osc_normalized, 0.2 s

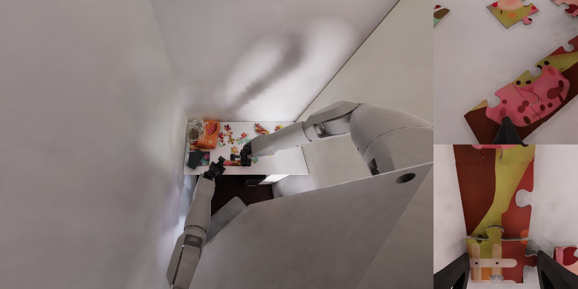R 322 -348 16, -2 1 -100, 77 -64 -2, 54. L 407 -215 15, 20 -76 -62, -97 -25 -1, 0. Base. Head -38 65. Camera 183 7 983, 35 -27 -90, -62 -79 0

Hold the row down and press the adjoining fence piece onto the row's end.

[0.001, -0.004, -0.011, 0.000, 0.000, 0.000, -0.10, 0.000, 0.000, 0.000, 0.000, 0.000, 0.000, 1.00, 0.000, 0.000, 0.000, 0.000, 0.000]
